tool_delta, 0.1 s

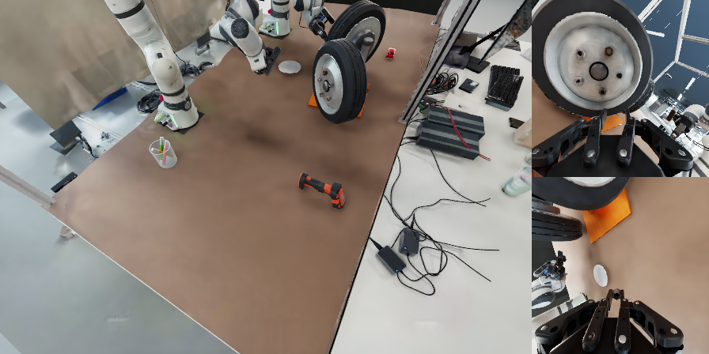R 0 690 1130, 30 78 54, -53 61 -59, 20. L 324 694 1414, 19 0 -98, -70 -70 -14, 42. Camera 863, -2 83 56, 100 2 0

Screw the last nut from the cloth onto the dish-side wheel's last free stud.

R493457495520496494480 L487548485490490485501
